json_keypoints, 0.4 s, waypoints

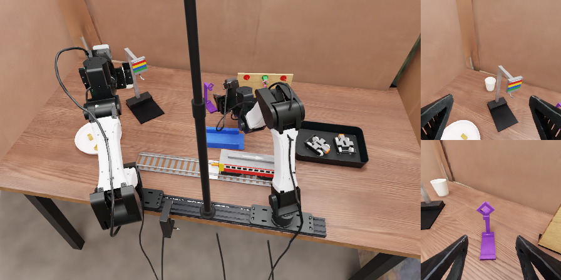R 461 17 127, 77 60 -20, 61 -79 -2, 55. L 240 348 373, 92 36 -14, 37 -93 2, 89. Camera -472 -96 919, 65 11 -75, 17 -99 0
{"right": {"points": [368.2, -55.4, 151.0, 438.2, 46.2, 127.1, 483.9, -13.2, 125.9]}, "left": {"points": [129.7, 304.7, 390.3, 260.4, 296.9, 374.4, 220.4, 398.7, 372.3]}}

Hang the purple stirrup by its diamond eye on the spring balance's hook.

{"right": {"points": [383.4, -38.2, 153.8, 452.2, 64.7, 132.7, 498.6, 7.0, 132.6]}, "left": {"points": [129.6, 304.6, 389.2, 260.5, 297.0, 374.6, 220.4, 398.7, 372.1]}}
